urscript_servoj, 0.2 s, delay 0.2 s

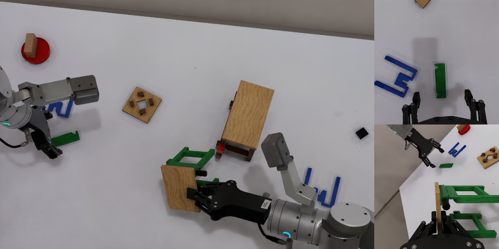R joints 51 53 -83 -106 89 14 20, 375 57 125, 17 95 -28, 74 -31 -60, 7. L joints -68 63 77 -79 -10 35 -68, 458 349 54, 8 -15 -98, -88 -47 0, 72. Camera 188 36 993, 33 5 -94, 16 -99 0
servoj([0.8955, 0.9186, -1.4470, -1.8481, 1.5581, 0.2448, 0.3472]) # right
rq_move(231) # right
servoj([-1.1840, 1.0936, 1.3509, -1.3815, -0.1815, 0.6034, -1.1951]) # left
rq_move(2) # left

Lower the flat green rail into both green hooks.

servoj([0.7392, 0.9620, -1.3566, -1.7420, 1.9476, 0.3974, 0.5136]) # right
rq_move(255) # right
servoj([-1.1907, 1.0948, 1.3604, -1.3807, -0.1839, 0.6018, -1.1930]) # left
rq_move(0) # left
